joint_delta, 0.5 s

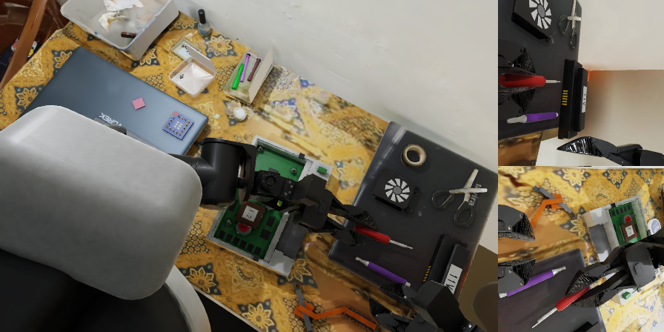R joints 43 -61 -28 -120 -12 13 68, 286 -329 104, 10 56 -82, 98 -17 0, 23. L joints -28 10 -64 -80 21 9 -15, 390 -260 68, 27 -92 -28, -96 -29 0, 16. Camera 110 -155 977, 26 19 -95, 60 -80 0

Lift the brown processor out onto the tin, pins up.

R500500500500500500500501 L498495485530504471506515
